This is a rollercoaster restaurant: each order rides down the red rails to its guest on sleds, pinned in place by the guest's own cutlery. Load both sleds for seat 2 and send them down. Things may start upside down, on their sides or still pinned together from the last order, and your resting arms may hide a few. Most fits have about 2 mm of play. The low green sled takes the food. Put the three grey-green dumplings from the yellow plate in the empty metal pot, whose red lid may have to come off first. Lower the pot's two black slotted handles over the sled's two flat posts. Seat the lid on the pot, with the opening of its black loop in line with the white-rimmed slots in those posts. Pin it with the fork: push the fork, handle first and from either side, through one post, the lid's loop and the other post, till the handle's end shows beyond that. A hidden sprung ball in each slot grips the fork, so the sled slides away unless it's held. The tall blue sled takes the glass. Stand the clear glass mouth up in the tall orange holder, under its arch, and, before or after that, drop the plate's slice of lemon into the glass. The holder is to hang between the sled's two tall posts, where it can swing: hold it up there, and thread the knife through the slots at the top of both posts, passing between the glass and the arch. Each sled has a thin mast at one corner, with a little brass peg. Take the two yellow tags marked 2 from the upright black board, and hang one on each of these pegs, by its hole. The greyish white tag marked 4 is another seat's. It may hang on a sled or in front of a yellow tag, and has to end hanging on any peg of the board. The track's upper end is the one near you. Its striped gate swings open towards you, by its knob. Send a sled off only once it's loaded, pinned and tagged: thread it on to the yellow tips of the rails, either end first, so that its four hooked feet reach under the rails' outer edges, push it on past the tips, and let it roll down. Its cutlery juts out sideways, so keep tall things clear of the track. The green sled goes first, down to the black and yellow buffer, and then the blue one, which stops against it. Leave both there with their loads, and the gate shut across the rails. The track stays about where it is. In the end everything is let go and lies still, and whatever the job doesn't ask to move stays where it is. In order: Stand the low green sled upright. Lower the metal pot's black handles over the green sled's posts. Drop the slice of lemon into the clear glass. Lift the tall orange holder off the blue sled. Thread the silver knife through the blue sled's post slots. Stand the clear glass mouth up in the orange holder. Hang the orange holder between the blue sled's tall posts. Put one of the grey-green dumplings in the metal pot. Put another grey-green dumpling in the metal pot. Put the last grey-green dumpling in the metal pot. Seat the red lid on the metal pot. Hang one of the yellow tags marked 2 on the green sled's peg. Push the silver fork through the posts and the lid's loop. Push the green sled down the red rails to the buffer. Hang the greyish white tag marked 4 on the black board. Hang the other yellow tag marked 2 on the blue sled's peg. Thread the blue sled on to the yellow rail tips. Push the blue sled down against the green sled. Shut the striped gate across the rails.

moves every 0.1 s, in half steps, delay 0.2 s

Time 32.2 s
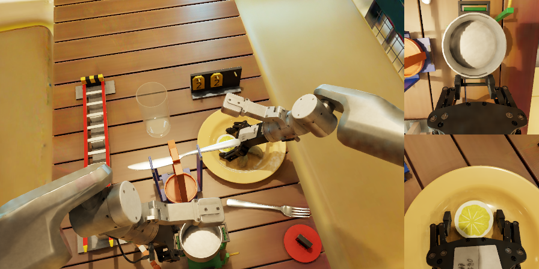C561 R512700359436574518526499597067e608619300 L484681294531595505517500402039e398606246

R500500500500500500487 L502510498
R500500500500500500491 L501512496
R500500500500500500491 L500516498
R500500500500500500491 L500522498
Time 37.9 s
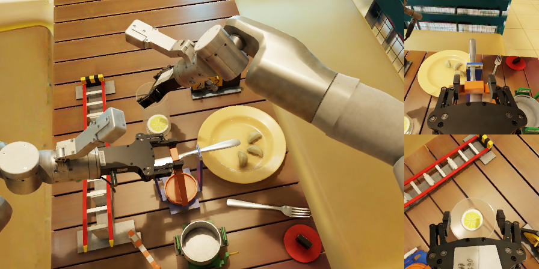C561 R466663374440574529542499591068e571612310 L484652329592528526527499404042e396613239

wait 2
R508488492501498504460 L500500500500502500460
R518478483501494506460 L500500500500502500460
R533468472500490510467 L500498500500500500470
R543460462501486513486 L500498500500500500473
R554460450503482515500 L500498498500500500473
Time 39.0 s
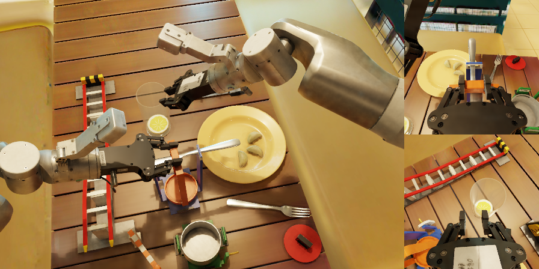C561 R479653361426565518525502597024e594611307 L484652329593528525527499404028e397613240

R559480437501468513500e564508469
R554484432501466513500
R554490432503464513500
R549502435502464511500
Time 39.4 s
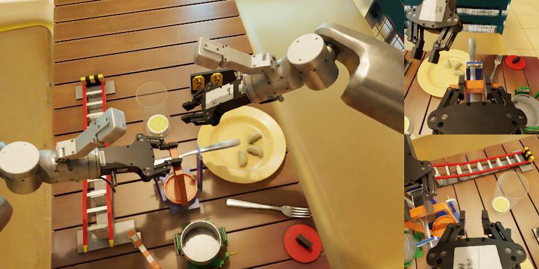C561 R490648347418557500501502600024e608612302 L484652329593528525527499404028e397613240

R545514442500466508500
R531512460501476504500
R521510478500486502500
R508502490500494502500e503512497
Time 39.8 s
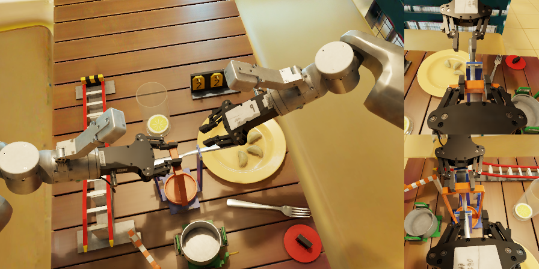C561 R499649334416550480476499597024e615612298 L484652329593528525527499404028e397613240

R504502501e501512496
hold
hold
hold
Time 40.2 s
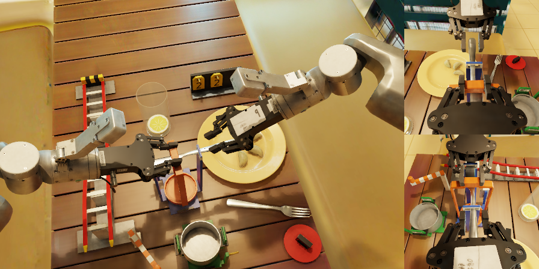C561 R501650332417550476472499596024e616614297 L484652329593528525527499404028e397613240

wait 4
R496510499
R493518496
R491520496
R491516494
R493512496
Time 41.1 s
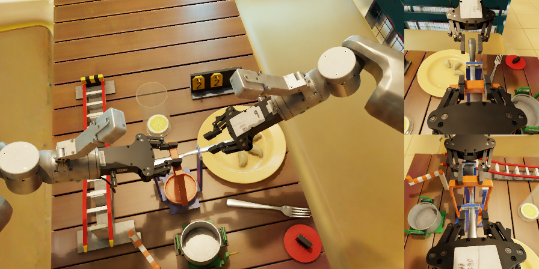C561 R501651332416550476472499596024e615614297 L484652329593528525527499404028e397613240

R495512497
R497514497
R497516497
R496512499
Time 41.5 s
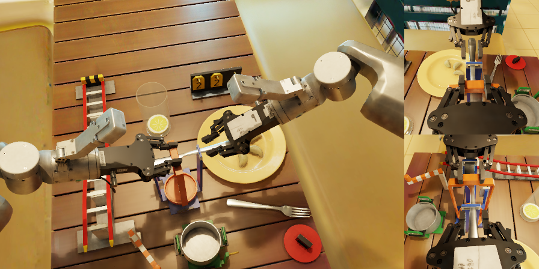C561 R500654332417550476472499596024e615615297 L484652329593528525527499404028e397613240

R497508497
R497504497
R498502498
hold
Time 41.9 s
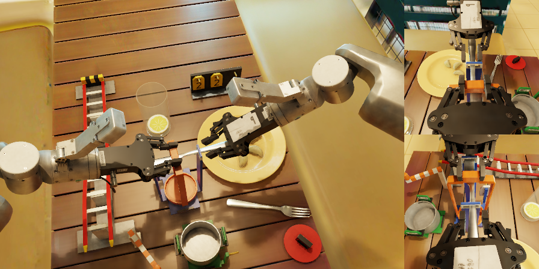C561 R500656332417550476472499596024e615616297 L484652329593528525527499404028e397613240

hold
R498500498500500500476
R498500500500500500476
R498500500500500500487
R498500500500500500488
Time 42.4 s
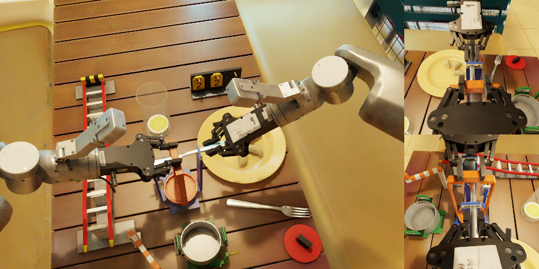C561 R500656332417550476472499596013e615616297 L484652329593528525527499404028e396613239

R500500500500500500488
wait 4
L502490498502500502490
L503482497
R514498501500502500490 L500482500
R528496502500504500490 L499490504
R543498508 L500496502
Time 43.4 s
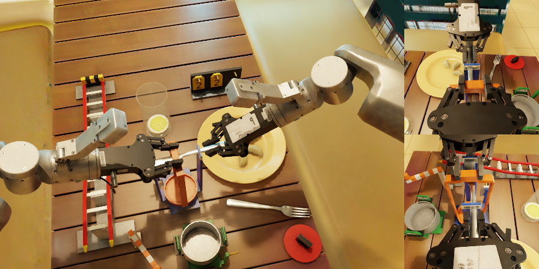C561 R500656332417550476472499596013e615616297 L484651328592529525526499403028e396612239

R551498511 L500496502
R555498518 L500496502
R556500523 L499496504
R554498522 L500498502
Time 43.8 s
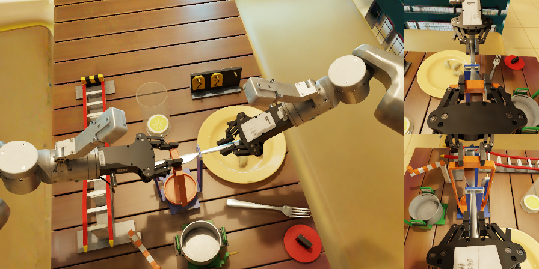C561 R508656333416550477473499596013e619615294 L484650328592529525526500404028e396612239

R553498522
R533498516
R530498513
R533496509
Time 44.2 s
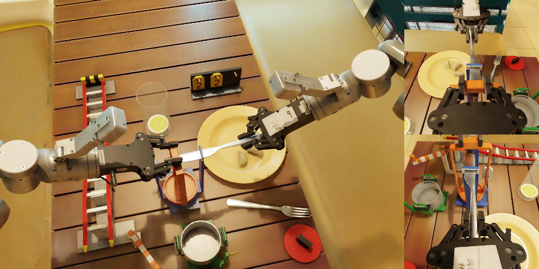C561 R518656336416550477473500596013e623614291 L484650328592529525526500404028e396612239

R534498512
R523498507
R519496506
R517496506
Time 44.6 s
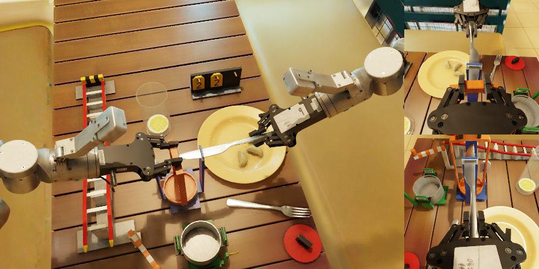C561 R523656337416550477473500596013e624614290 L484650328592529525527500404028e396612239

R517498506
R515498505
R515498505
R517496506
